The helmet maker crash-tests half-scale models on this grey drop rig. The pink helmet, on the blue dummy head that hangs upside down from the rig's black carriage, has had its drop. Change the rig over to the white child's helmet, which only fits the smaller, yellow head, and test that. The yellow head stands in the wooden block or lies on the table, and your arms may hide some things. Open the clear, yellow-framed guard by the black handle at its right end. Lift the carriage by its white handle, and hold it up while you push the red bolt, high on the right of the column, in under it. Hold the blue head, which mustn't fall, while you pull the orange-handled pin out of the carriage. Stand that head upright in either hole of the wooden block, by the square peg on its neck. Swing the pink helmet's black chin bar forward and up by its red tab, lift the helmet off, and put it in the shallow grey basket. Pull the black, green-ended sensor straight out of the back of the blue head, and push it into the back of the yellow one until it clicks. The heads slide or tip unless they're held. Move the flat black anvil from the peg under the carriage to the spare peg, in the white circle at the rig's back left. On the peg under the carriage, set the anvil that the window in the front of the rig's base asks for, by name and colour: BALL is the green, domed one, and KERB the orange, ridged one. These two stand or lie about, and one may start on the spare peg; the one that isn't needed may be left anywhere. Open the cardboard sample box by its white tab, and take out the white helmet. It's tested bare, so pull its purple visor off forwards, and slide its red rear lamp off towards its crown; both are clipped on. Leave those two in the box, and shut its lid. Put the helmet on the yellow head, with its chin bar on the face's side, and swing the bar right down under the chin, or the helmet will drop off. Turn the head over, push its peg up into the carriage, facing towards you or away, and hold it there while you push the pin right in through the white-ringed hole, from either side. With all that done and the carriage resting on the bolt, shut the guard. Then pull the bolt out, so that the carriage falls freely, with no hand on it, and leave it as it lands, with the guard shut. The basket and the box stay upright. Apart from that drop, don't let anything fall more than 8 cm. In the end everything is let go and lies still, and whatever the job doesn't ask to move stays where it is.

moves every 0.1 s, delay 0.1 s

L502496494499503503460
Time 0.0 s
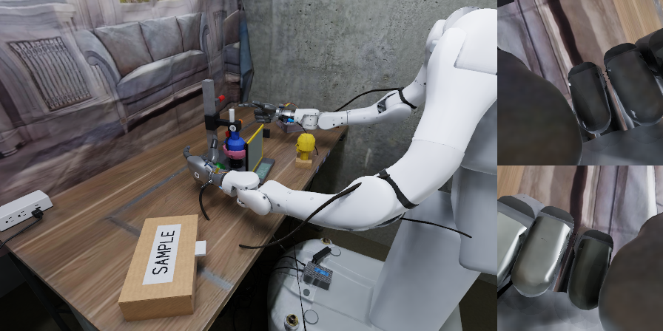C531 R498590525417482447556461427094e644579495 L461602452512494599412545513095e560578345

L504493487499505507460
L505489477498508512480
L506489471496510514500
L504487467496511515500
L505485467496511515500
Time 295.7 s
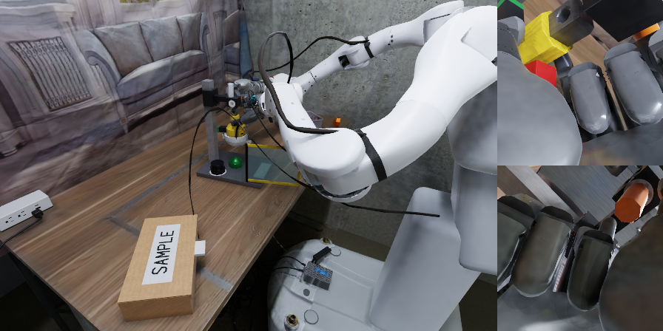C531 R490568482488525404599495487042e604535518 L487585470408522532533500594028e536554337

hold
hold
hold
R501501500500500500460
R500501500500500500460
R500501501500500499488
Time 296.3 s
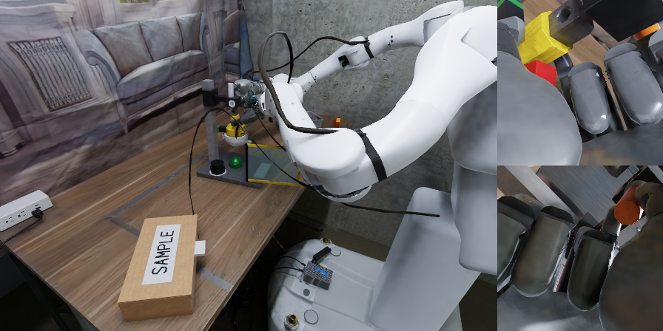C531 R490568482488525404599495487015e604535518 L487585470408522532533500594028e536554337

R501501501500500499488
R501501500500500500488
hold
hold
hold
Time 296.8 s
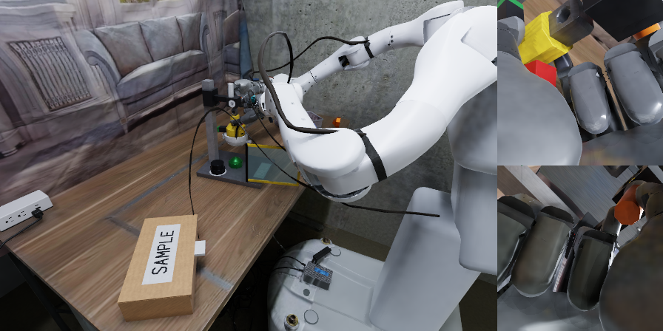C531 R490568482488525404599495486015e604535518 L487585470408522532533500594028e536554337

hold
R503501508
R505501514
R506500517
R503501509
R502501507
R502500507
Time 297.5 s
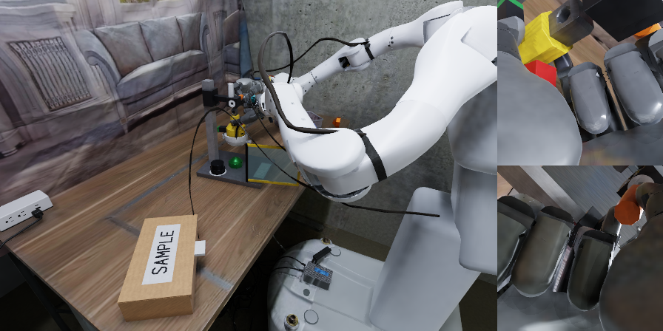C531 R492568487488525404599495487015e605536518 L487585470408522532533500594028e536554337

R502500507
R503500507
R503501507
R503501508
R502500505
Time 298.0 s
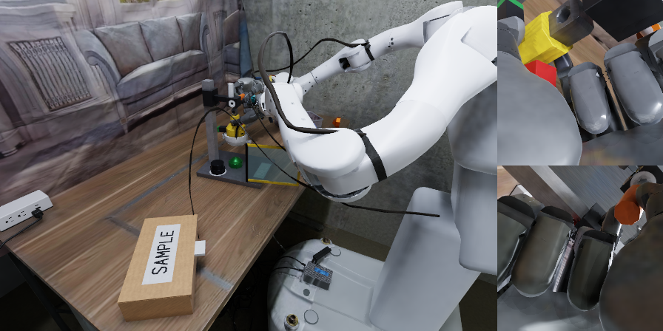C531 R493568491488525404599495487015e605537517 L487585470408522532533500594028e536554337

hold
hold
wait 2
L499498499500502502490
L498496499500503503490
L499496499
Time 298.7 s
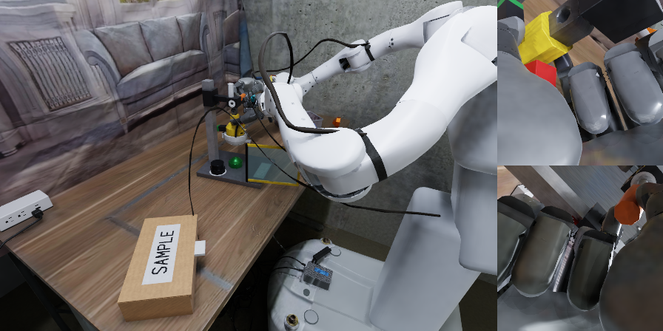C531 R494569491488525404599495487015e605538517 L486584470408519534535500594028e536554337

L501496499
L502495500
L501494500
L500492500
L501491499
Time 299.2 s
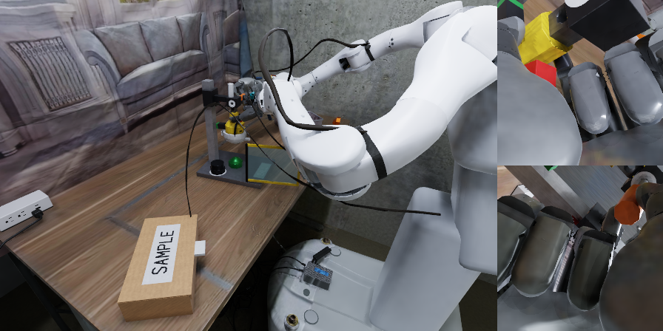C531 R493569491488525404599495487015e605538517 L486581470408520534535501594028e536553337

L501490499
L500489500
L500489500
L500489500
L500493500
